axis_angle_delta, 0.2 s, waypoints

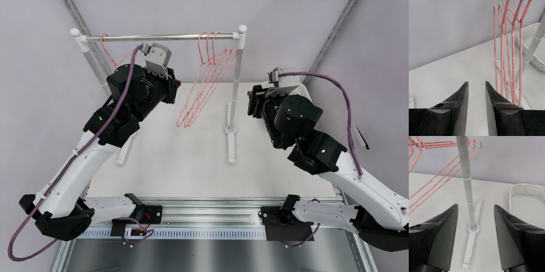R 276 -135 439, 99 14 -2, 14 -99 2, 46. L 324 114 438, 91 -40 -14, -41 -91 -4, 20. Camera -121 11 851, 51 2 -86, 1 -100 -2

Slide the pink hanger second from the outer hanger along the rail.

right position: 0.0 0.0 -0.1; rotation: 0.55 0.09 -0.83 0.2; gripper: 4.7
left position: 1.6 -3.8 1.4; rotation: -0.55 -0.35 -0.76 4.5; gripper: 1.9
